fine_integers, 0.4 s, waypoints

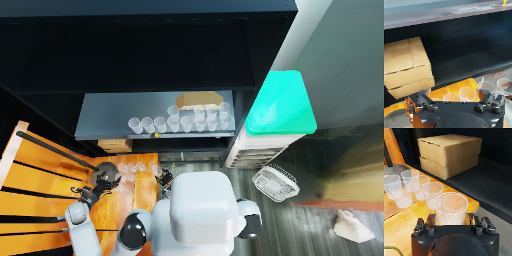R 328 214 87, 60 62 -51, 72 -69 0, 54. L 297 440 250, 74 -33 -58, -39 -92 1, 88. Camera -3 -12 1447, 43 -1 -90, -6 -100 -1
32775,21380,8748,-22426,-9573,-12800,5395,29740,43982,25029,25838,-5229,13194,8780

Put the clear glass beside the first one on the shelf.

41534,8429,9457,-25345,-4507,-14662,4226,29740,43982,25029,25838,-5229,13194,8780
